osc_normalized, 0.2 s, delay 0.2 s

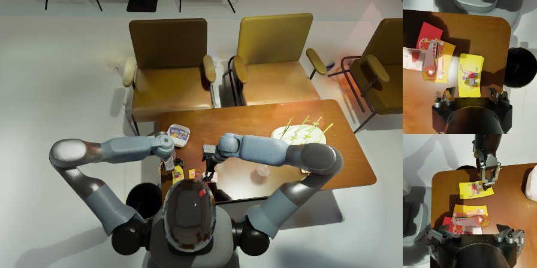R 327 -46 108, -4 36 -93, 100 2 -3, 103. L 354 96 55, 2 -10 -99, -23 97 -10, 69. Camera -95 -15 1231, 50 -2 -87, -1 -100 2

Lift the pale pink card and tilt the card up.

[-0.004, -0.098, -0.065, -0.167, -0.017, 0.024, -1.00, 0.000, 0.000, 0.000, 0.000, 0.000, 0.000, -0.36]
